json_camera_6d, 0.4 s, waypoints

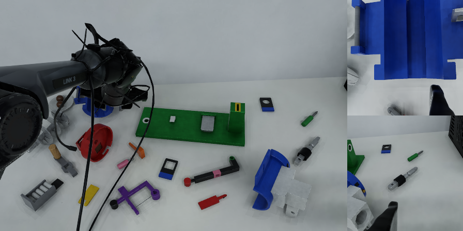R 341 130 399, 4 -44 90, 100 5 -2, 99. L -147 -26 700, -26 28 92, 97 6 25, 30. Camera 547, -5 -69 -72
{"right": {"position": [0.341, 0.130, 0.399], "rotation": [0.035, -0.896, -0.443, 0.999, 0.049, -0.021], "gripper": 0.099}, "left": {"position": [-0.147, -0.026, 0.700], "rotation": [-0.015, -0.959, 0.283, 0.965, 0.060, 0.254], "gripper": 0.030}}

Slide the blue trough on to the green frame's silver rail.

{"right": {"position": [0.341, 0.130, 0.399], "rotation": [0.035, -0.896, -0.443, 0.999, 0.049, -0.021], "gripper": 0.099}, "left": {"position": [-0.155, -0.023, 0.723], "rotation": [-0.023, -0.965, 0.260, 0.969, 0.043, 0.244], "gripper": 0.030}}
